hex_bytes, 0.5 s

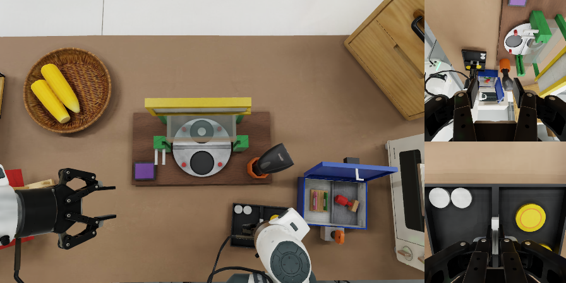R 139 844 -148, 2 100 0, 100 -2 -8, 9. L -213 559 -50, 60 80 4, -6 0 100, 53. Camera 870, -1 99 13, 100 1 0

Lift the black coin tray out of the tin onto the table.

8037FE8AB8007FC7F5FFF80080080080080080063A
